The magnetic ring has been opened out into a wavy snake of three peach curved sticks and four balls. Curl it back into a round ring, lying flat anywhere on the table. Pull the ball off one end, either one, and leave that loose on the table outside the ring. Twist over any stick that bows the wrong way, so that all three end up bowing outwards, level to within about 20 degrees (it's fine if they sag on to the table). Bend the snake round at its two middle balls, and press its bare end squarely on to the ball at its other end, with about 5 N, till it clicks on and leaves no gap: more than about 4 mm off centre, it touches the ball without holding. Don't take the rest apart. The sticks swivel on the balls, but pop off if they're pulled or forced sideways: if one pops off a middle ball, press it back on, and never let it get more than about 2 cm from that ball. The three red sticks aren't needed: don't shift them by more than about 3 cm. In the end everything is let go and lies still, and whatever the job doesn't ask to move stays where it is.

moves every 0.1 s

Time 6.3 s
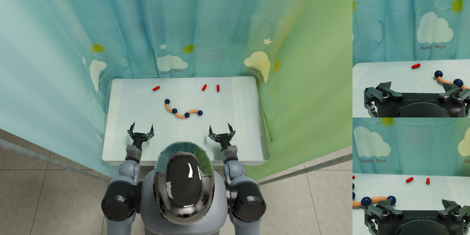C566 R561779367488531594599502512103e575750207 L453777368512529595599500488104e441752206

R496501504498494498460 L505502507499502499460
R491503507497489496460 L510505513497504498460
R490502512496486494460e550503527 L514506520496503498460e474513525
R487505512495483493460e555502534 L516507522496503498473e471514529
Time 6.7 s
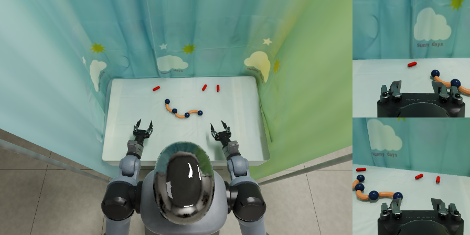C566 R557780370475537589596498528056e587751213 L457779373516533593599496484060e437755213

R487503513495482492468 L518507523496503498485
R487504513495482493480 L516508523495501498493
R487503514495482494493 L516507523495500498500e491515533
R488505513495483493500 L517507524496500498500e487513533
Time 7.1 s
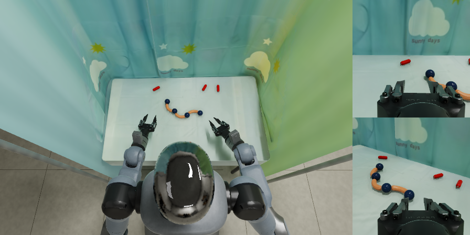C566 R551782375457547577585492553031e605751229 L464782382518539590598493483049e434762225

R488505513495483493500 L517508523496499499500
R488505513494482493500e538487554 L517509523496498499500
R489504514494483493500e536484557 L517508523496497500500e503513534
R489505515495483493500 L516508523495496500500e500511536
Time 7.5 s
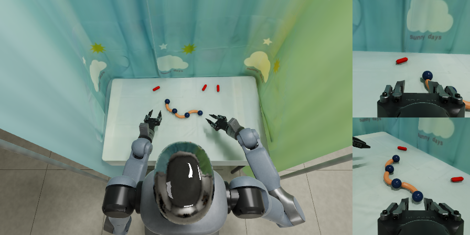C566 R545784379444557559568491573030e619747250 L470785391515545588599491488049e436767238

R488505514495482493500 L517508523495495501500
R490505515495483493500 L517507524495494501500
R491505515495483493500 L518508523495493502500e519509537
R490506515495483493500e504484557 L517508524496492503500e511506540
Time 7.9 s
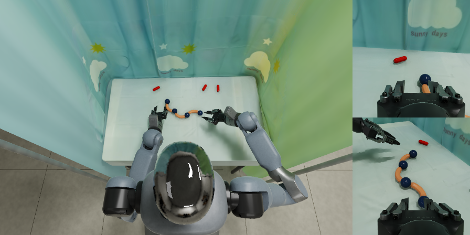C566 R539786383436567538545492589030e624742272 L477788400505551586600493499049e443771252

R490504516495483492500e499484558 L518509523495492503500
R491504516495483492500 L518509523494492503500
R489503516495483493500 L516507521495492504500
R489505516495483493500 L514507519496492505500
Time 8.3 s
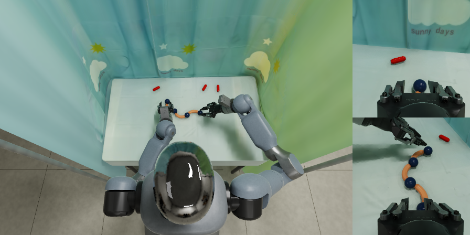C566 R534788388437576516520496598030e621737294 L483790409491556582599499512049e448772268

R489504516495483493500 L510507510497495502500
R490504515495484494500 L504504503
R495502512497491496500 L498502500e480498509
R496503510497493496500e490481528 Le474497512
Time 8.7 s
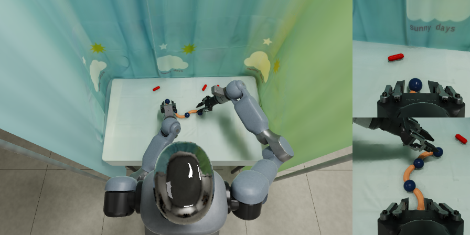C566 R530790392440580499501502600030e613732311 L484792410488558581599500515049e449772273

R495504507497491496500e490477530 L498498502
R494501509497491496500 L502499500
R497501507498493497500 Le483496509
R497502507498494497500 Le478495512
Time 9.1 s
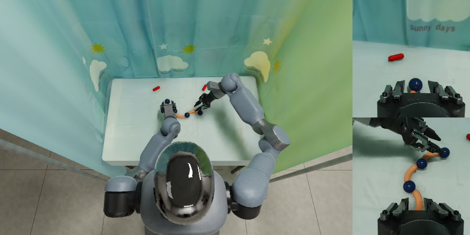C566 R528790394445583489489506599030e608726321 L484792410488558580599500515049e444771276

R497502506498494497500e489481520 L499498502
R496502506498493497500e488478522 L501499501
R499502507499494497500 Le484495510
R499501504499497498500 Le484495510
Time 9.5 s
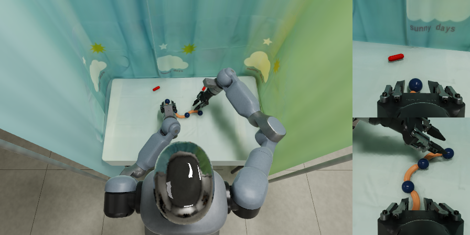C566 R526791396449584483481508598030e604721328 L485792410489558580599499515049e439769279

R501500502 L499498502
hold
hold
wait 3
R499508499 L500506503
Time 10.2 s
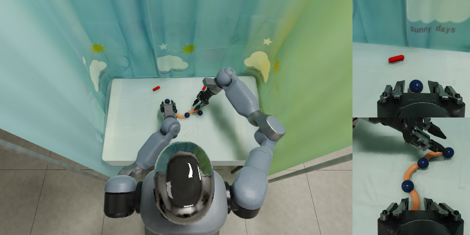C566 R526791397449584482481509598030e603720328 L484792410488558581599500514049e437768281

R498515499 L499512506
R497520498 L498516508e484493513
R497518498e500497502 L497515508e480491517
R498515498e501493503 L496511508
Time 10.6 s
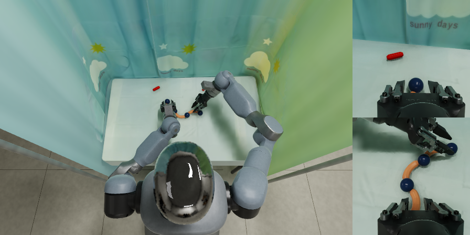C566 R524798396449584482480509598030e601721329 L484797413488558581599500515049e433766285

R501511499 L498510505
R501506500 L499506502e489494509
R499505500 L498504502e487493511
R498507500 L498503504
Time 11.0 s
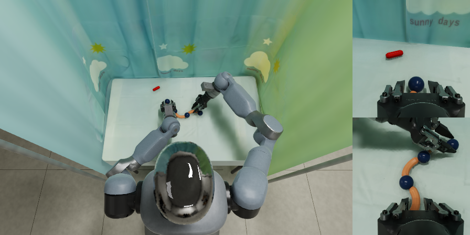C566 R525801396450585482481509598030e601720329 L484799414488558581599500514049e430765289

R498509499e501494503 L499506504
R499508499e501492503 L499507503
R502507500 L499506503e493495507
R501504501 L500504502e493495507
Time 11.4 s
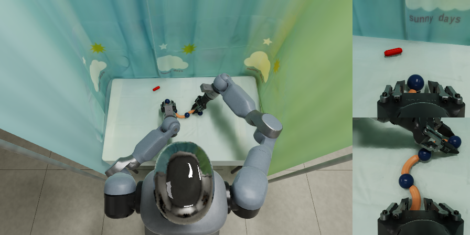C566 R524804396450585482480509598030e601719330 L484802416489558581599500514049e429764290

L498500502
hold
hold
hold
R499500499500501501470 L499500500500500500460
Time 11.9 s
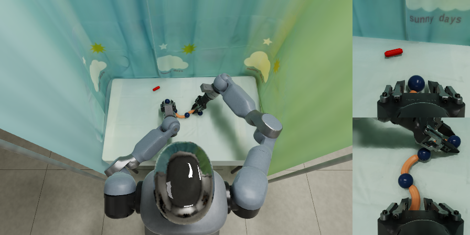C566 R524804396449584482481509598025e601719330 L484802416488558581599500514044e428763291

R499500499500501501470 L500500500500500500460
R500500499499500500480 L500500500500500500462
R501499500499500500482 L500499500500500500467
R501499502500500500482e500491504 L503499503500504500467e490494507
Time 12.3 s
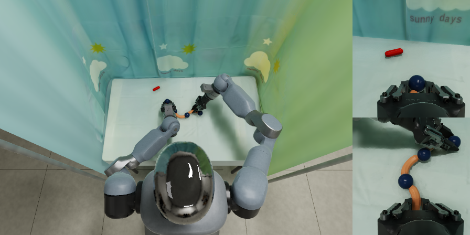C566 R524804396449584482481509598019e601719330 L484802416488558581599500515034e428763291

R502498504500500500482e499489505 L507498507500507500467e485491509
R504499506 L508498508501508501490
R503499506 L508499508501508501490
R501499506500499500490 L507501507500509500490
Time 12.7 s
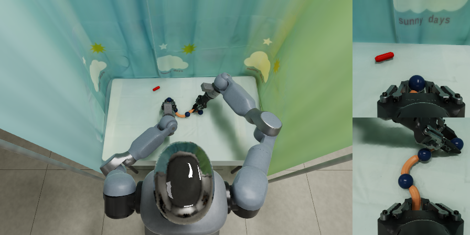C566 R525804397449584482481510598019e600717332 L487802419498557582600500502034e423760295

R502499506 L507500508500509500490
R502499506 L507500507500508500490
R503499506e497490505 L508500507500508500490
R502499506e497489506 L507500506500508501490e487487512
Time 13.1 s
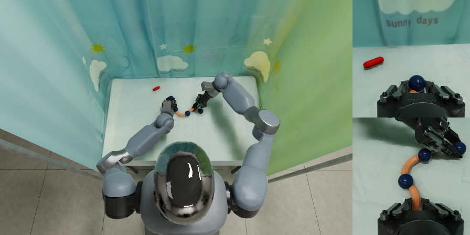C566 R525804399449584481480510597019e598715334 L491802422508557582600500490034e419757297

R503499506501499499490 L507500506500508501490e487486513
R503499506 L508499507500508500490
R502499506 L508500506500508500490
R502499506 L507501505500508501490
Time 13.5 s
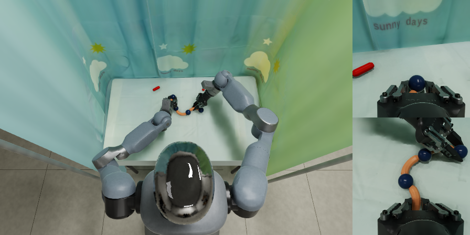C566 R526804401449584481479509597019e597714335 L495801424518557580598500478034e415752301

R502499505 L507501505500508501490
R503499505500499500490 L507500505500508500490e490487511
R503499505e494491506 L507500505500508500490e490486512
R502499506e494490506 L506500506500508501490
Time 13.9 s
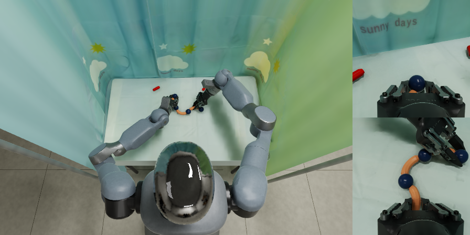C566 R526804402449584480478510597019e595712336 L498802425527558577594500467034e412748305

R504499506 L507500505500508500490
R502499505 L506500504500508500490
R502499505500499500490 L506500504500508501490
R502498505503499500490 L507500504501508501490
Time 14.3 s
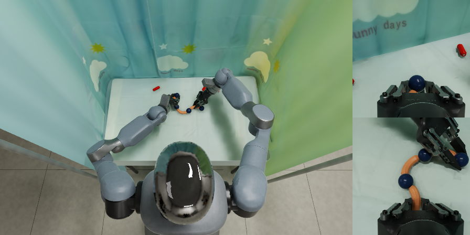C566 R527804404450584481477509597019e594711337 L502801427536557573590500456034e410744308

R502497506505500501490 L507500503501508500490
R502494505510499502490 L506501502500508500490e495487511
R500493504514499503490e532491487 L506501503500508501490e495486512
R499492501515498504490 L506500503500508501490
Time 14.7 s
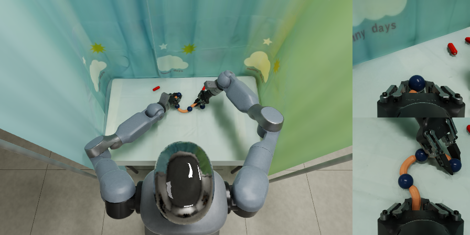C566 R528803407448585492478495597019e601710334 L505802427544557569585500447034e409740312

R497494499514498504490 L506500502500508500490
R497494500514498504490 L506500502500508500490
R497495499514498504490 L506501502500508501490
R498494500515499504490 L506500502500508501490
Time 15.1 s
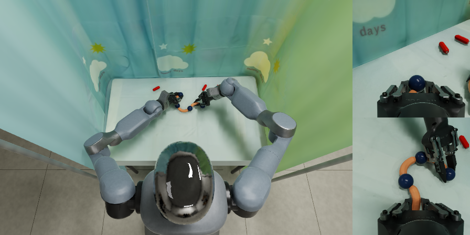C566 R528801409444582511477471593019e613709326 L508802427552558562577500436034e409737315

R498494500515499504490 L507500502500508500490
R498494499515498504490 L507500501501508500490
R497494499515498505490 L506501500501508500490
R498495498514499505490 L507501500500508500490
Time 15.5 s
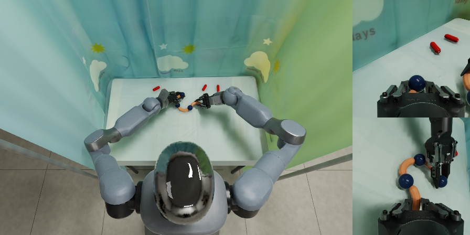C566 R528799410440575526478453585019e620709319 L511802427559557557569500428034e409735317

R499495498514499504490 L506500500500508500490
R499495499515499504490 L506499500500508501490
R499495498514499504490e511510481 L506501499500507501490
R499497497514499504490e510511482 L507500499500508500490
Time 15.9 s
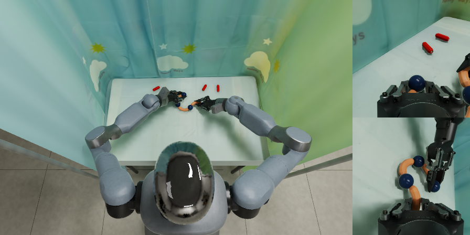C566 R529798410436565541480435573019e625712312 L514801426565558550561500421034e411732321

R499496498514499504490 L506501498500508500490
R499496498514499504490 L504500500500508500490
R500496498514499504490 L506500498500508500490
R501498497514499504490 L505501498501508501490
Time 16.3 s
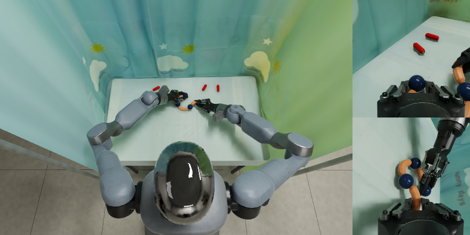C566 R528795410432550554484418554019e628715306 L517802425571557540549500413034e413730324

R501498497514499504490 L505501497501508501490
R501500497514500504490 L505501496500508500490
R502501497514500504490 L505501496500508500490
R502503498508500502490 L502502499500504500490
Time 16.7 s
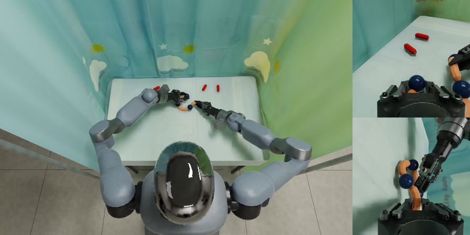C566 R529795409429534562488408537019e628719303 L519802423575557533540500408034e416728327

R502503500
R500499502
R500499501
R500498501
R501498502
R501498502
R500498501
R500498501
R501499502
R501499502
R501499501
R501498501
R500498501
R500498501501500500516
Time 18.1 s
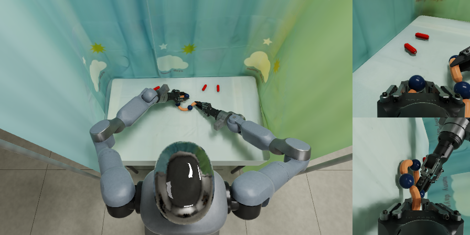C566 R529795409429534562488408537019e628719303 L519802423575557533540500408034e416728327

R500498501501500500516
R501499501494500498514
R501500501487500496500
R500495503485500496500
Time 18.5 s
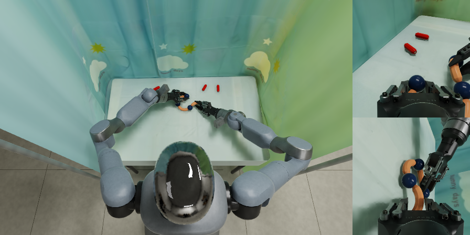C566 R529797409431544557485414548033e628717304 L519802423575557533540500408034e416728327

R499494502484500496500
R499495501483500496500
R498495502483500496500
R499496503483500495500
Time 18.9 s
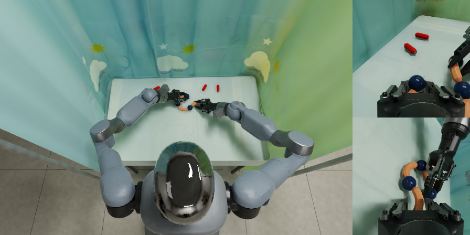C566 R529797407434561543480430569033e627713309 L519802423575557533540500408034e416728327

R501497504484501495500
R501496505484501495500e487498517
R501498504483501495500
R501496505483501495500
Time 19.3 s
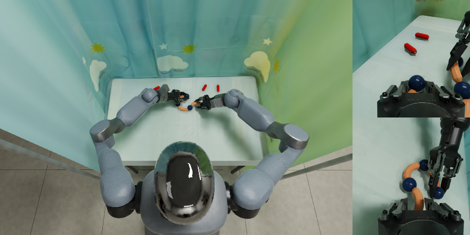C566 R528798407438575525476452584033e622711317 L519802423575557533540500408034e416728327

R503497505483501495500
R503498506483501495500
R503499505483501495500
R503499505483501495500
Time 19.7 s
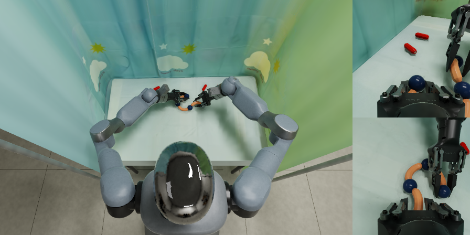C566 R528798406443582504473477594033e611710327 L519802423575557533540500408034e416728327

R504499505482502494500
R504500505482502494500
R503499506483502495500
R505500505484502495500
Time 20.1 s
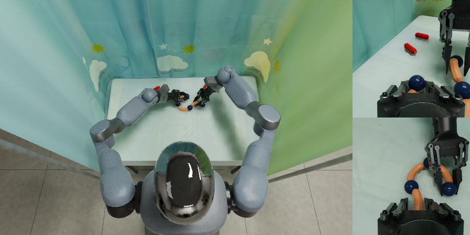C566 R528798406449584482473504596033e596709337 L519802423575557533540500408034e416728327

R505499505485502495500
R504499505492502497500
R504500506
R505500503
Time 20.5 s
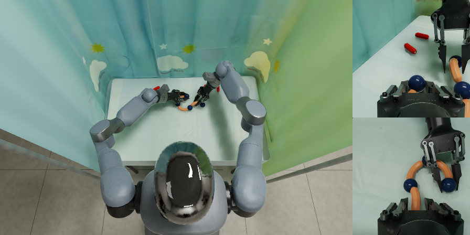C566 R529798407452584475475514596033e584709342 L519802423575557533540500408034e416728327

hold
hold
hold
hold
R500499500500500500466
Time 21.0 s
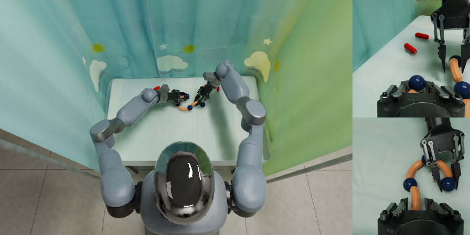C566 R529798407452584475475514596033e584709342 L519802423575557533540500408034e416728327

R500498500500500500466
R500498500500500500477
R500499501500500500482
R500498500502500501482
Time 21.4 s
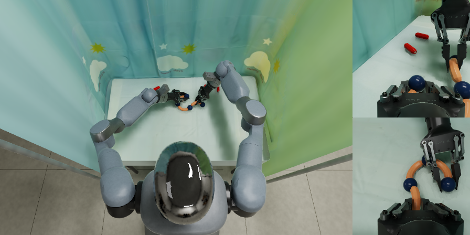C566 R529798407451584475475514596018e586708341 L519802423575557533540500408034e416728327

R500496500504500501482
R501495499509500502490e537487490
R499495498513499503490e546485485
R500496493514499503490
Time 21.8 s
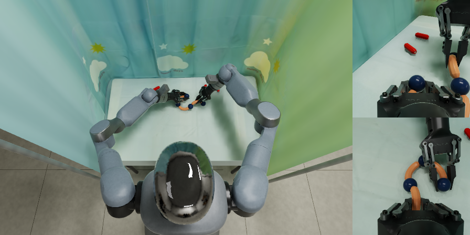C566 R530796409449585489476499597018e599705337 L519802423575557533540500408034e416728327

R497497492514498504490
R497498492513498504490
R497498493513499504490
R497498493514499504490
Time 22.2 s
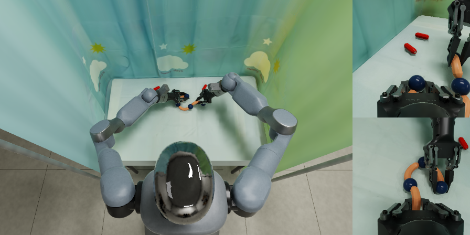C566 R530795408445583506476478595018e612704328 L519802423575557533540500408034e416728327

R497498493514499504490
R497498493514499504490
R497499493514499504490
R498499493514499504490
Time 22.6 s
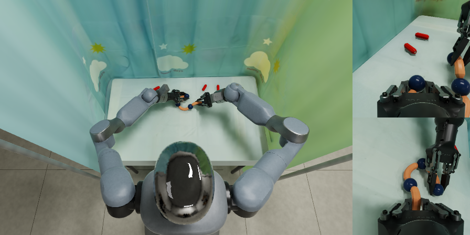C566 R530795407441577523478457587018e622705319 L519802423575557533540500408034e416728327

R498499493513499504490
R498500493513499504490
R498500494514499504490
R499501493514499504490
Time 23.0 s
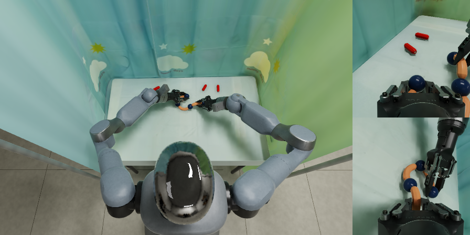C566 R530794406437568538480439576018e627707312 L519802423575557533540500408034e416728327

R499501493513499503490
R500502493513499503490
R499501494514500504490e508512482
R500503494513500504490e506514483
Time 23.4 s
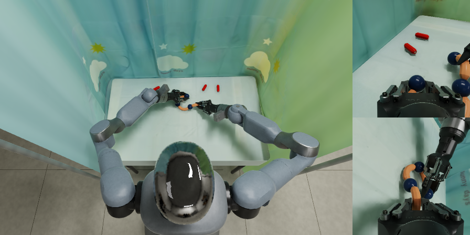C566 R530794405434556550482423562018e631710305 L519802423575557533540500408034e416728327

R500503494513500504490
R501501496514500504490
R501502496513500503490
R501503496513500503490
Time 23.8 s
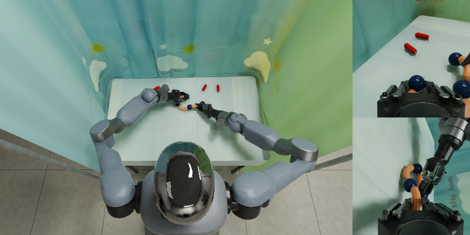C566 R530794404431541560487412545018e631714301 L519802423575557533540500408034e416728327

R502503497514500503490
R502504498508500502490
R502504499
hold
